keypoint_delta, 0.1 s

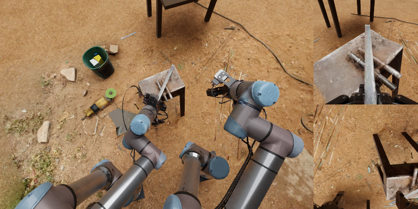R 294 722 324, -11 88 46, -96 2 -28, 88. L 8 882 323, 26 72 64, 93 0 -38, 20. Camera 930, 0 95 32, 100 0 0

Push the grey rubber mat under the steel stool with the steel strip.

L500478501483499508520499493
